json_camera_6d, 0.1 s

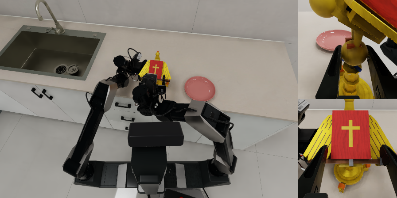R 27 -104 765, 19 -80 57, 98 14 -13, 72. L 38 -138 852, 95 20 -24, -30 83 -47, 36. Camera 798, -2 -50 -87
{"right": {"position": [0.027, -0.104, 0.765], "rotation": [-0.023, -0.582, -0.813, 0.982, 0.139, -0.127], "gripper": 0.072}, "left": {"position": [0.038, -0.138, 0.852], "rotation": [-0.104, -0.519, -0.849, -0.297, 0.830, -0.471], "gripper": 0.036}}

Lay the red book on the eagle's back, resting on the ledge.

{"right": {"position": [0.050, -0.089, 0.727], "rotation": [-0.014, -0.578, -0.816, 0.983, 0.144, -0.118], "gripper": 0.072}, "left": {"position": [0.038, -0.138, 0.852], "rotation": [-0.103, -0.519, -0.849, -0.298, 0.830, -0.471], "gripper": 0.000}}
